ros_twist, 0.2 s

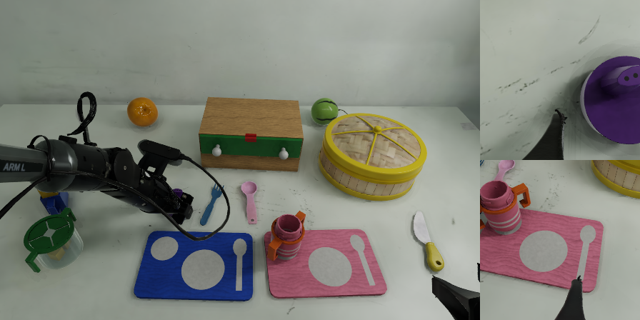R 184 -251 170, 80 21 -57, 25 -97 -1, 60. L 413 150 32, 43 -21 -88, -43 -90 1, 79. Camera 12 19 520, 74 -1 -67, -1 -100 1

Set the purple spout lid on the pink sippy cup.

right_twist: {linear: {x: 0.000, y: 0.000, z: 0.000}, angular: {x: 0.00, y: 0.00, z: 0.00}}
right_gripper: {position: 0.060}
left_twist: {linear: {x: 0.030, y: -0.014, z: -0.062}, angular: {x: 0.00, y: 0.00, z: 0.00}}
left_gripper: {position: 0.080}
